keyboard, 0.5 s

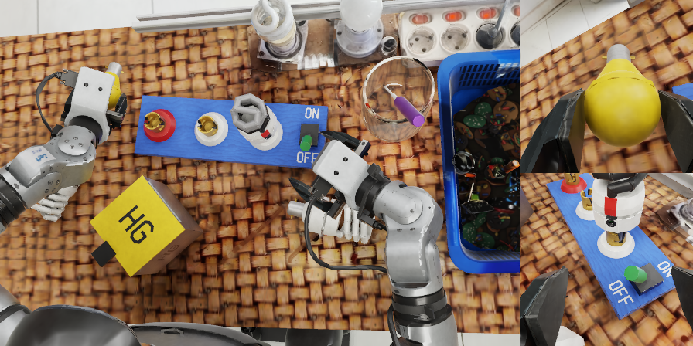R -67 752 136, -74 45 50, 56 1 83, 73. L -396 775 260, -7 65 75, 89 38 -25, 52. Camera 853, -18 97 15, 98 18 0

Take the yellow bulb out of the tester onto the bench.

R> x1 L> a5 f9 w7 i2 q11 l7 x11
